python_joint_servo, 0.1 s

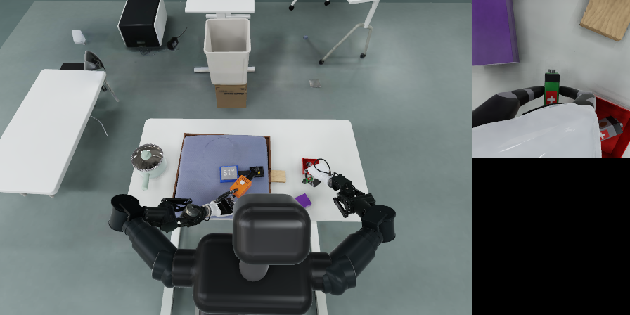R joints 55 -40 -3 56 -87 -15 15, 471 -281 53, -12 23 -97, 93 37 -2, 17, tips 9 157 162, 7 191 171, -6 152 121, -27 157 118, -48 161 114. L joints -65 44 13 -114 -77 5 -17, 351 62 161, 76 -61 21, 16 -14 -98, 41, tips 37 121 189, 41 177 195, 43 128 145, 61 132 143, 79 133 137. Camera -109 29 1241, 50 3 -86, 4 -100 -1
right.servo_j([0.965, -0.698, -0.047, 0.978, -1.516, -0.256, 0.269])
right.gripper.move(0.017)
right.move_thumb(0.009, 0.157, 0.162)
right.move_index(0.007, 0.191, 0.171)
right.move_middle(-0.006, 0.152, 0.121)
right.move_ring(-0.027, 0.157, 0.118)
right.move_little(-0.048, 0.161, 0.114)
left.servo_j([-1.129, 0.763, 0.221, -1.991, -1.340, 0.082, -0.291])
left.gripper.move(0.041)
left.move_thumb(0.037, 0.121, 0.189)
left.move_index(0.041, 0.177, 0.195)
left.move_middle(0.043, 0.128, 0.145)
left.move_ring(0.061, 0.132, 0.143)
left.move_little(0.079, 0.133, 0.137)

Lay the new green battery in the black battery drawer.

right.servo_j([1.122, -0.761, -0.056, 1.161, -1.562, -0.112, 0.254])
right.gripper.move(0.000)
left.gripper.move(0.000)
left.move_index(0.041, 0.176, 0.195)
